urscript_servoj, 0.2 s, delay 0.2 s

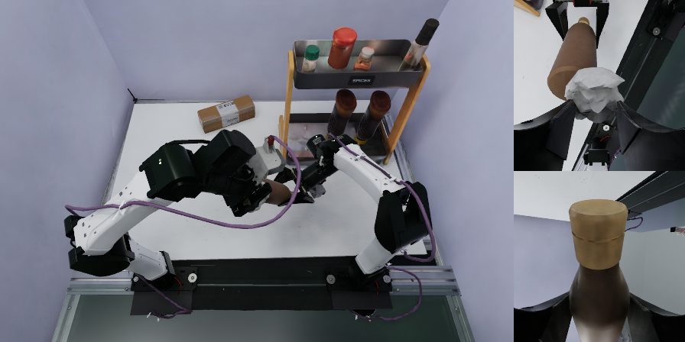R joints 23 94 73 -70 -57 87, 198 -43 205, -34 75 -57, -90 -43 -3, 59. L joints -66 83 113 -79 1 1, 129 28 344, 28 -61 -74, -91 -42 0, 49. Camera -161 19 949, 51 0 -86, 0 -100 0
servoj([0.3988, 1.6478, 1.2777, -1.2180, -1.0000, 1.5163]) # right
rq_move(98) # right
servoj([-1.1513, 1.4532, 1.9675, -1.3765, 0.0259, 0.0131]) # left
rq_move(124) # left

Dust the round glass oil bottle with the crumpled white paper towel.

servoj([0.3987, 1.6491, 1.2899, -1.2243, -1.0026, 1.5103]) # right
rq_move(205) # right
servoj([-1.0057, 1.4541, 1.9358, -1.3269, 0.0308, 0.0154]) # left
rq_move(239) # left
